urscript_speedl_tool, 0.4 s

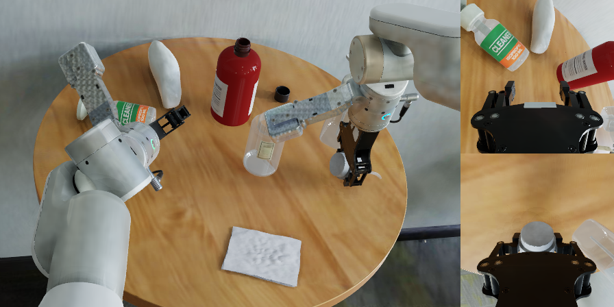R 274 677 635, 8 97 21, -17 -20 97, 43. L -15 643 644, 19 56 80, 74 -62 26, 55. Camera 717, 10 73 68, 99 -13 0

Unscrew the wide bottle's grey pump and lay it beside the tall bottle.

speedl(in_tool([0.002, -0.004, 0.022, -0.01, -0.01, 0.00]), a=5) # right
rq_move(255) # right
speedl(in_tool([0.047, -0.027, 0.010, 0.30, 0.04, -0.68]), a=5) # left
rq_move(55) # left
